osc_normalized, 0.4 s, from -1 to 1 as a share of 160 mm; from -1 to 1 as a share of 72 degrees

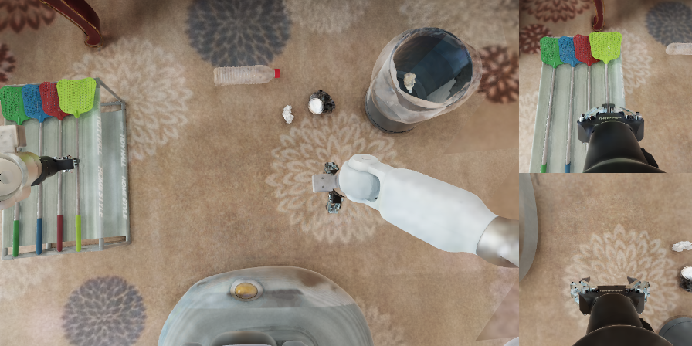R 388 -249 86, 1 6 -100, 100 -1 1, 100. L 483 438 217, 28 1 -96, 4 -100 0, 5. Camera 309 -32 1063, 14 -2 -99, -4 -100 1

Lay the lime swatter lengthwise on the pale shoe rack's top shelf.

[0.003, 0.004, 0.001, 0.000, 0.000, 0.000, -1.00, 0.001, 0.007, -0.030, -0.004, -0.001, 0.009, 1.00]
